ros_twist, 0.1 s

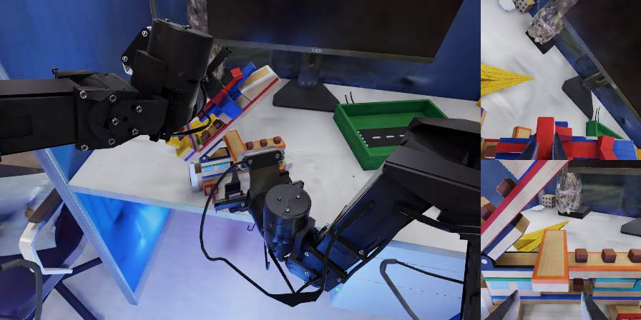R 348 -16 109, 95 30 -9, 30 -95 0, 48. L 387 70 268, 93 -8 -36, 21 -69 69, 12. Camera -57 8 536, 71 -2 -71, 0 -100 3

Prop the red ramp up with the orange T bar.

right_twist: {linear: {x: 0.000, y: 0.000, z: 0.000}, angular: {x: 0.00, y: 0.00, z: 0.00}}
right_gripper: {position: 0.047}
left_twist: {linear: {x: -0.005, y: 0.009, z: 0.001}, angular: {x: -0.05, y: -0.03, z: 0.00}}
left_gripper: {position: 0.000}
